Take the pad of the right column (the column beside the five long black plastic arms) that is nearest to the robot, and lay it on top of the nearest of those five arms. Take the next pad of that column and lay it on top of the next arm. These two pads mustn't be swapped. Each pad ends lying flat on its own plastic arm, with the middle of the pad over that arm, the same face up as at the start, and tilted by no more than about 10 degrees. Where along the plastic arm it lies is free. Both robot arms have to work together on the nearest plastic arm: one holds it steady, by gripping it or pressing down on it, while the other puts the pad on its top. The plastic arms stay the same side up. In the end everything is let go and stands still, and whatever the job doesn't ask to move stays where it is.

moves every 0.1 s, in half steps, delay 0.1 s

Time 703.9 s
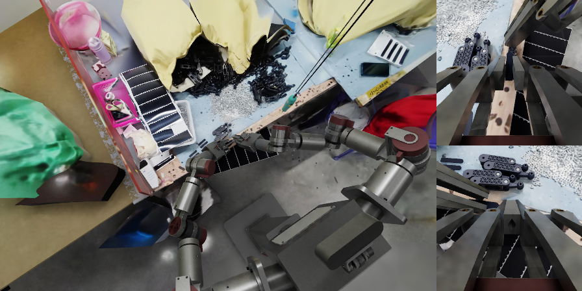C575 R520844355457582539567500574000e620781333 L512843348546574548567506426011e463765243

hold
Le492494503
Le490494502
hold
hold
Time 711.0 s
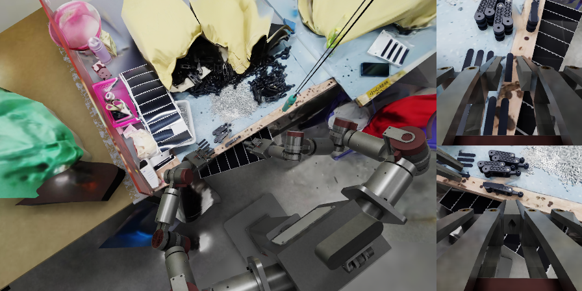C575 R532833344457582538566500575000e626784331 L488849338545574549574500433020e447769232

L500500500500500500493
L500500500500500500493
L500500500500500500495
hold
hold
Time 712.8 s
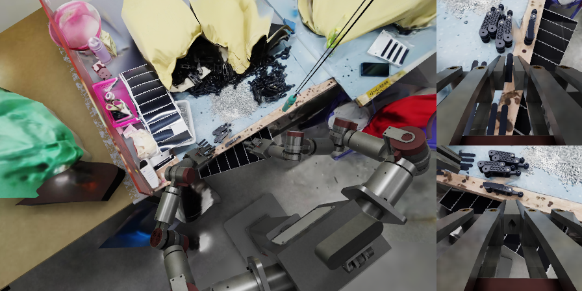C575 R532833344457582538566500575000e626784331 L491842340545574550575499434011e446767233

L507488507
L506490506501498501500
L503492503
L501496501
hold
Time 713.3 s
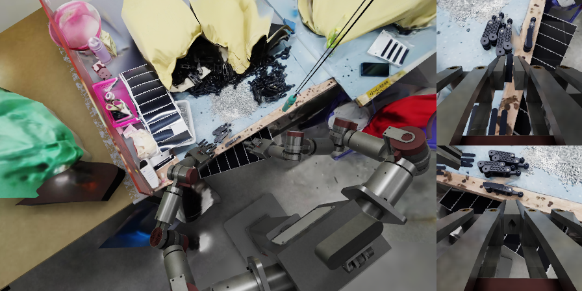C575 R532833344457582538566500575000e626784331 L492840342544574551575500434011e446766233

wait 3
L501500501
L504500504
L507500507501498501500
L510500510
L510500513501498501500
L511500514
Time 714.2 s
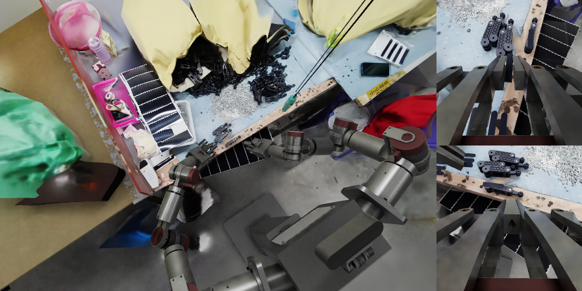C575 R532833344457582538566500575000e626784331 L493840343543574552576501436011e447767234

L514500517501498501500
L517500520503496503500
L520500520
L523502522501498501500
L523502525501496501500
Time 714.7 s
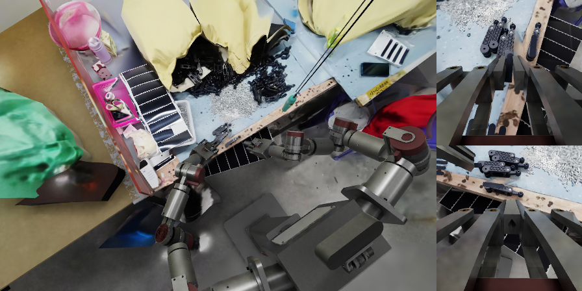C575 R532833344457582538566500575000e626784331 L497841348540575554579503438011e452766237

L521502524501496501500
L520502522501496501500
L519500518
L517502517503498503500
L513502515
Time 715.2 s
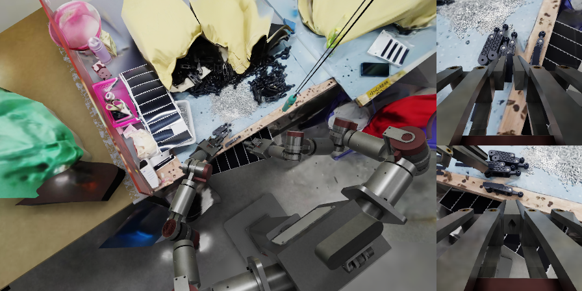C575 R532833344457582538566500575000e626784331 L501842353537574556581504441011e457765241

L514502511501498501500
L510502510
L507502507501498501500
L504502504
L504504501
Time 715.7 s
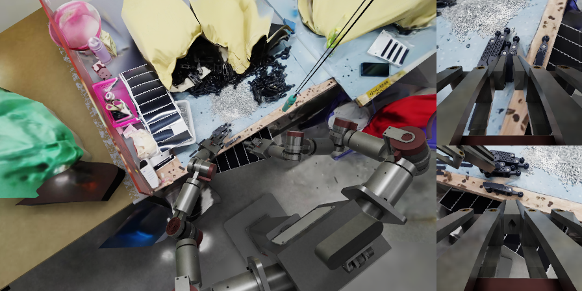C575 R532833344457582538566500575000e626784331 L503842355534574557582506443011e461764242

L501504501
L500504500
hold
hold
hold
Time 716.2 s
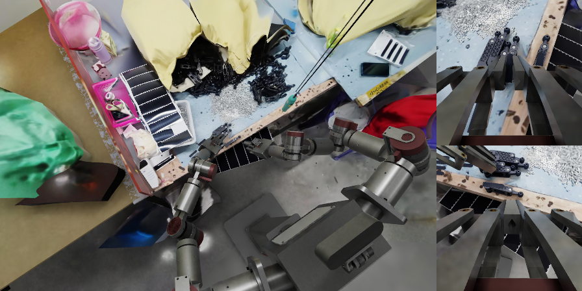C575 R532833344457582538566500575000e626784331 L503843356534574558582507443011e462765242

hold
L501500501500500500513
L501500501500500500513
L500500500500500500509
hold
hold
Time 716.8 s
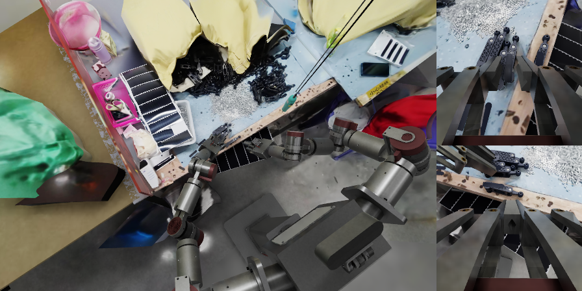C575 R532833344457582538566500575000e626784331 L503843356534574558582507443022e462764242

hold
L500496500
L499492501
L497488503
L496484504
L487478493
L480474480
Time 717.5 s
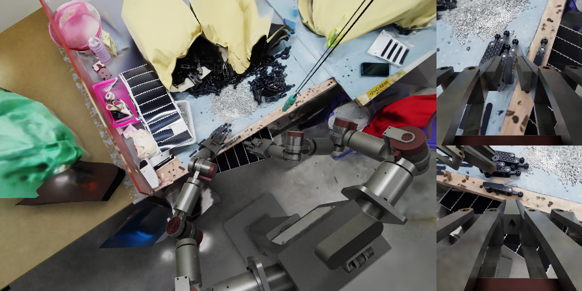C575 R532833344457582538566500575000e626784331 L503840356535574557582506443022e460764242

L463478461
L451482447
L449488444
L453490448
L467494465
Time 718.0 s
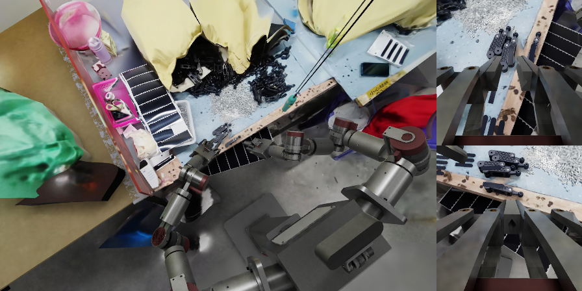C575 R532833344457582538566500575000e626784331 L495834345535574558582506442022e447768233

L477498478
L491498489
L496500496
hold
hold
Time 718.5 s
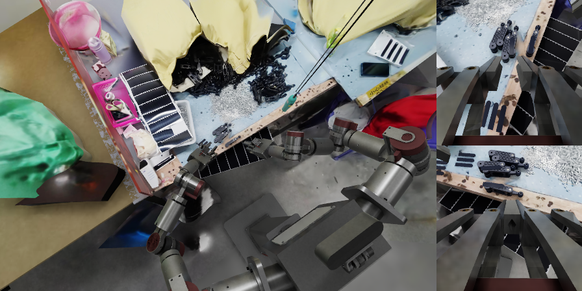C575 R532833344457582538566500575000e626784331 L491833341534574557582506443022e442769228

hold
hold
hold
hold
hold
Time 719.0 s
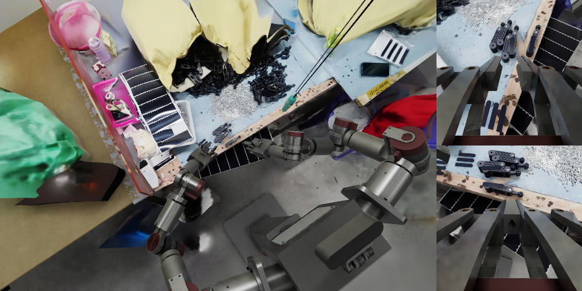C575 R532833344457582538566500575000e626784331 L491833341534574557582506443022e442769228

hold
hold
hold
hold
hold
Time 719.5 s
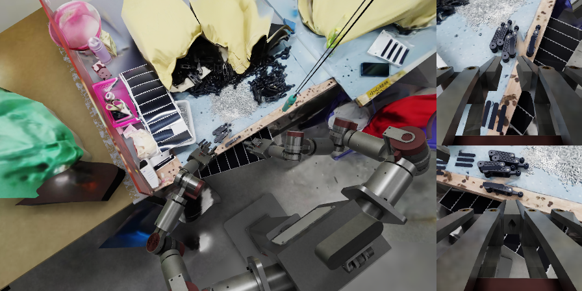C575 R532833344457582538566500575000e626784331 L491833341534574557582506443022e442769228

done
